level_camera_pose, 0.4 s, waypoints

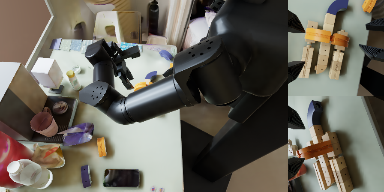R 106 857 646, -66 75 7, -33 -20 -92, 60. L -65 837 603, 38 92 -5, 8 -9 -99, 60. Camera 986, 0 85 53, 100 0 0
R527714412434575507467480408060 L484709401538592495508491401060

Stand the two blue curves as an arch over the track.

R530715425441580510426451454061 L471712373532594489548474416062
